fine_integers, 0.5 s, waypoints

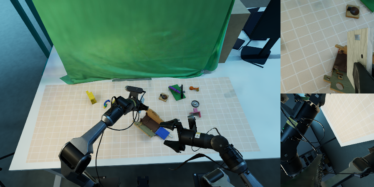R 162 -67 300, 35 85 -40, -46 -21 -86, 99. L 357 47 226, 49 -28 -82, -36 -93 10, 6. Camera -112 33 1027, 56 0 -83, -2 -100 -2
16231,-6714,29983,-18448,7160,-265,9907,35652,4715,22596,27775,-4782,8204,581

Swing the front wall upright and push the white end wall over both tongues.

14997,-6751,26755,-19162,3833,-3390,9976,41226,7303,14068,28523,-9118,5286,0
